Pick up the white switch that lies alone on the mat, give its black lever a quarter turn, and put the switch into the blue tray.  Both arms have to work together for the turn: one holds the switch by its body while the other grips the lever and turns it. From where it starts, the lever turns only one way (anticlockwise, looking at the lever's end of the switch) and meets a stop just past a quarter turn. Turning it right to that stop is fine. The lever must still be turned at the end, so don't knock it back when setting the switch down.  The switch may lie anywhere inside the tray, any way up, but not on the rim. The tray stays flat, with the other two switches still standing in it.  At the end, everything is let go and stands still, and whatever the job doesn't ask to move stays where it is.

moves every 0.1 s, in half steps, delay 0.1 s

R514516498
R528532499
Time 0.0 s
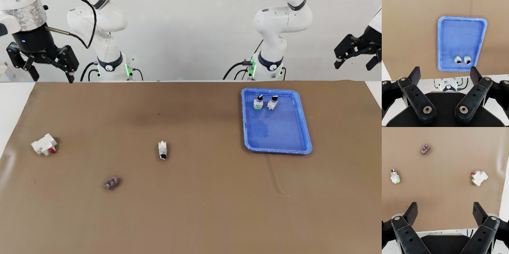C554 R412622373494600497400494502088e404578491 L615624388496599514400496502088e607581494

R546554497500498498500
R562570496
R560566497500498498500
R562568498
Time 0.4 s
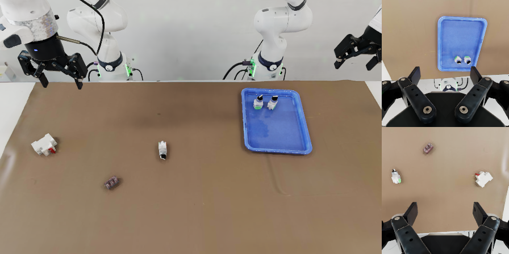C554 R417628372494600498400494501088e404578490 L615624388496599514400496502088e607581494

R564568498500498496500
R564568498
R568572498498498496500
R572574500498498496500
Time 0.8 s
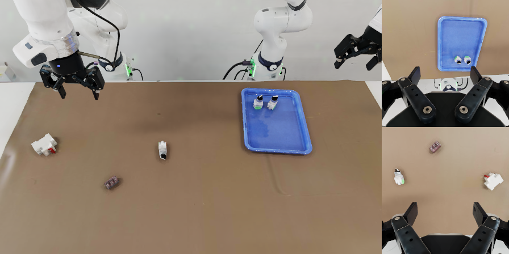C554 R425638371494600499400494499088e406578490 L615624388496599514400496502088e607581494

R570572500498498494500
R570574500500498494500
R570574500500498494500
R570572498500498494500
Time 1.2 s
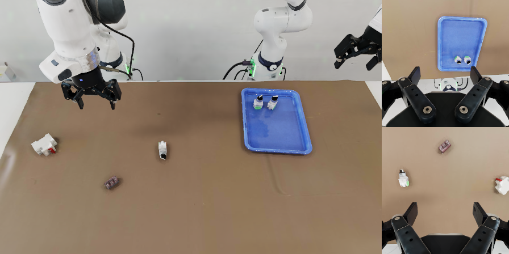C554 R434649371495600499400495497088e407578488 L615624388496599514400496502088e607581494

R572574498500498494500
R574574498500498494500
R572572500500500494500
R572572500500500494500
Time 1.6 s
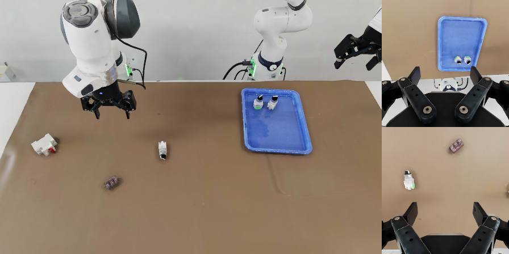C554 R443660370495600499400495495088e409579484 L615624388496599514400496502088e607581494

R572572498500500494500
R570570498500498494500
R572572498500498494500
R572574498500498494500
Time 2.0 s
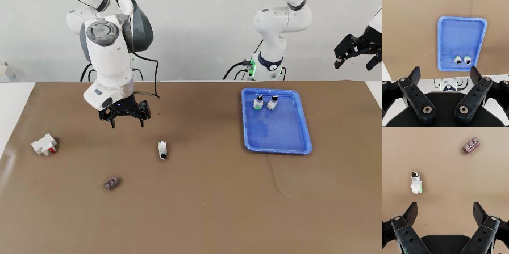C554 R453670370496600499400496493088e411581480 L615624388496599514400496502088e607581494

R570572498500500494500
R568574498500500494500
R568576496
R564574496500498496500
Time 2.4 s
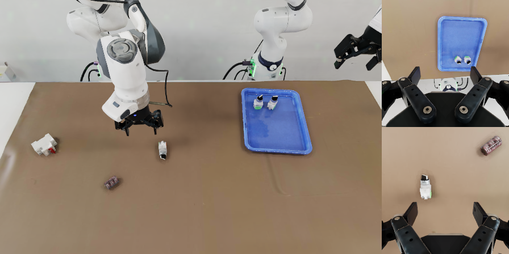C554 R462681370498600500400498492088e414584475 L615624388496599514400496502088e607581494

R558570497
R550562495
R542552493498500498500
R534542493
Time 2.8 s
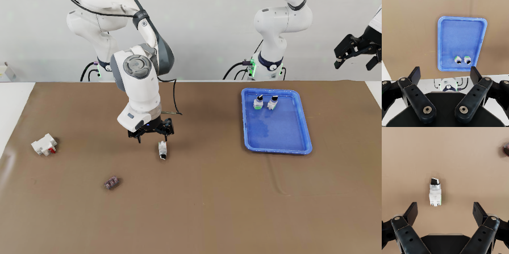C554 R470692370499600501400499490088e417587470 L615624388496599514400496502088e607581494

R526528493
R522522493
R520518490
R518516490496500500500
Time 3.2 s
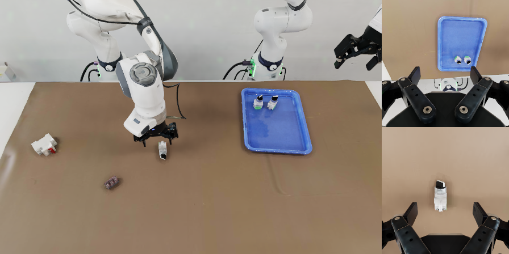C554 R473697370500600501400500490088e419588467 L615624388496599514400496502088e607581494

R518516490
R516518490
R516518490
R516516490
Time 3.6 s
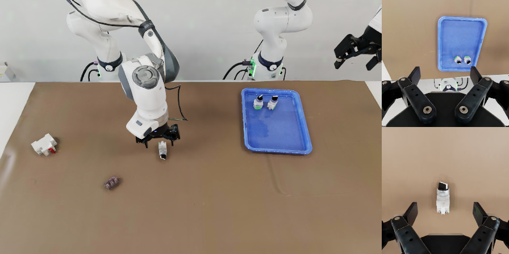C554 R474700370500600501400500490088e419589466 L615624388496599514400496502088e607581494

R514510490
R512506490
R510502490
R508500490
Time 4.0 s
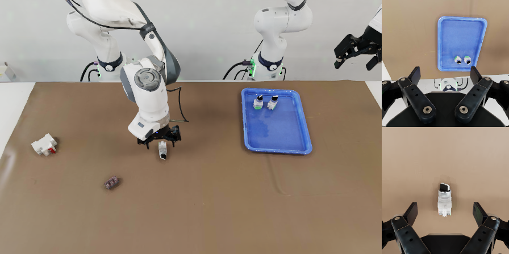C554 R475702370500600501400500490088e420590465 L615624388496599514400496502088e607581494

R508498490
R508498490
R508500492
R506500494
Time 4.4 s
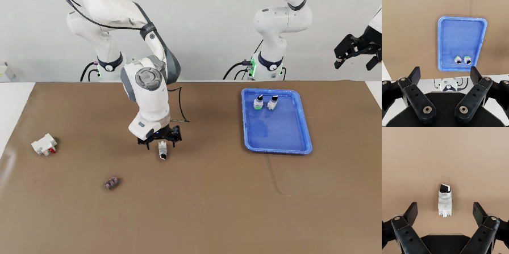C554 R476701369500600500400500490088e420590465 L615624388496599514400496502088e607581494

R504502494
R500502496
hold
hold
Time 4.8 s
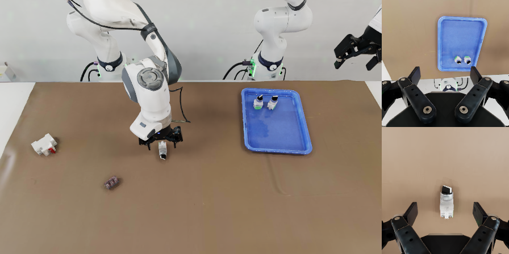C554 R476702369500600500400500490088e420590465 L615624388496599514400496502088e607581494

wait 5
R498502516
R497508532
R495518550
R492528568
R488536564500498500495
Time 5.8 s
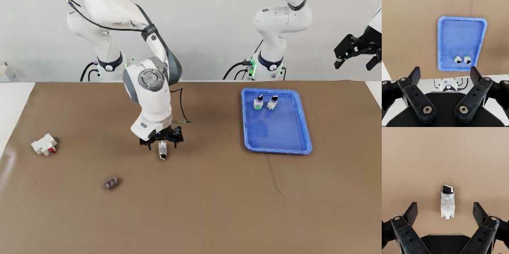C554 R477704370500600500400500490088e420590465 L615624388496599514400496502088e607581494

R487536556500498500495
R485522542500500500495
R487518532498500500495
R489516524498500500495
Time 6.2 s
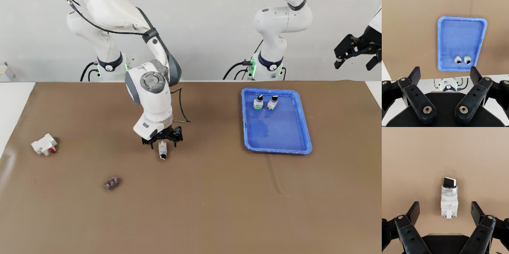C554 R477710375500600501401500489083e420590465 L615624388496599514400496502088e607581494

R489516522498500500495
R490518520
R492514518
R492516514
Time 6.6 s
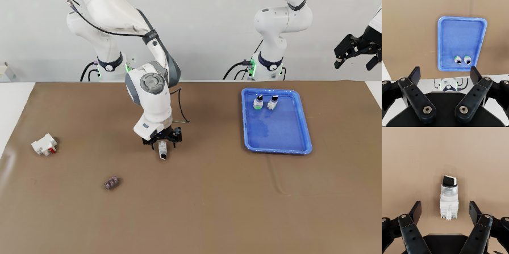C554 R476712376501600500401501489078e420590465 L615624388496599514400496502088e607581494

R494518512
R494520512
R494520512
R494516510
